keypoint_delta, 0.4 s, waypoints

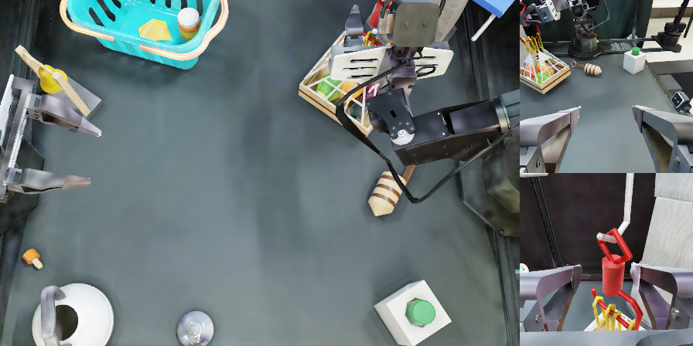R 162 587 404, -5 21 98, 100 2 4, 49. L -219 597 206, 93 34 -11, -12 0 -99, 57. Camera 848, 0 96 29, 100 0 0

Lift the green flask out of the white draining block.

R523480414473536480481535495 L500500500499500495500500504
